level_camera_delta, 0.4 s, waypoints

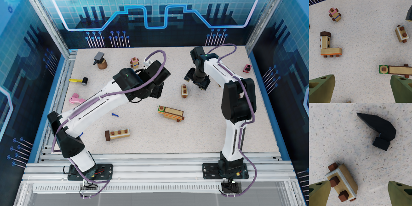R 202 853 602, 0 97 23, 85 12 -51, 69. L -37 649 455, 5 76 64, 96 13 -23, 66. Camera 933, -2 87 49, 100 2 0

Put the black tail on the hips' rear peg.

R536506519487543494499 L500500500500500500501
